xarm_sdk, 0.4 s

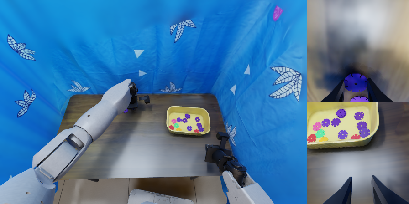R 401 -161 116, 64 16 -75, 9 -99 -14, 27. L 600 278 20, 1 1 -100, -97 -25 -1, 30. Base. Head 10 58. Camera 147 69 844, 53 9 -84, 18 -98 0
right.set_servo_cartesian([400.5, -160.6, 116.4, -169.6, -40.5, -1.8])
right.set_gripper_position(251)
left.set_servo_cartesian([599.5, 278.1, 19.9, -179.3, 0.5, -75.4])
left.set_gripper_position(287)
base.move(0.0, 0.0, 0.0)
head.move(10.2, 57.5)

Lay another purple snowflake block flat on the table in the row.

right.set_servo_cartesian([400.7, -160.7, 116.4, -169.6, -40.5, -1.8])
right.set_gripper_position(267)
left.set_servo_cartesian([599.7, 277.7, 19.4, -179.2, 0.4, -75.5])
left.set_gripper_position(426)
